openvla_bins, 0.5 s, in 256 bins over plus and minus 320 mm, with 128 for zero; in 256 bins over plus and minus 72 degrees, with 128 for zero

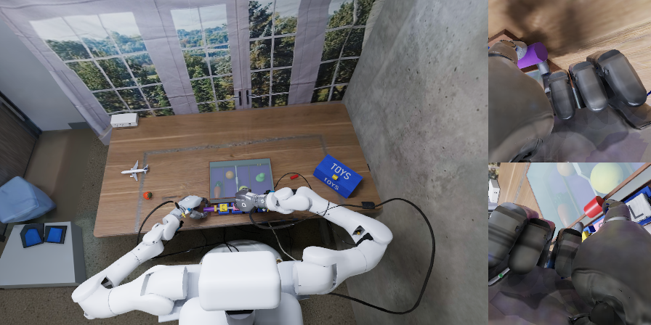R 3 168 1315, -3 -24 97, 100 -3 2, 38, tips -47 -144 242, -44 -190 242, -15 -141 140, 8 -146 132, 23 -149 128. L -189 238 1394, 35 45 82, -7 -86 50, 20, tips -59 147 229, -60 174 230, -27 144 136, -6 144 133, 13 147 129. Camera 1353, 0 -51 -86

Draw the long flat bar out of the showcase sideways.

126 129 142 128 127 126 65 129 127 128 128 129 128 128 128 128 128 128 128 128 128 128 128 128 128 128 128 128 0 128 128 128 128 128 128 128 128 128 128 128 128 128 128 128
